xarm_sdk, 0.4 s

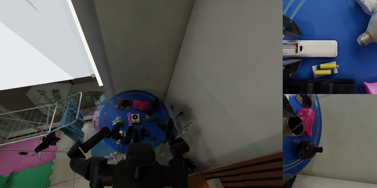R 478 -220 297, 94 15 -30, 15 -99 -2, 108. L 351 224 17, 14 -1 -99, -11 -99 -1, 52. Camera -54 -2 1260, 65 0 -76, 2 -100 2
right.set_servo_cartesian([477.6, -220.2, 297.0, -176.3, -72.4, 5.0])
right.set_gripper_position(850)
left.set_servo_cartesian([350.5, 223.8, 16.9, -179.6, -8.3, -6.3])
left.set_gripper_position(406)

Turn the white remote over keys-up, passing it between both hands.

right.set_servo_cartesian([476.6, -213.5, 277.2, -155.8, -67.7, -8.4])
right.set_gripper_position(806)
left.set_servo_cartesian([347.5, 223.0, 13.4, -179.8, -7.9, -6.2])
left.set_gripper_position(367)
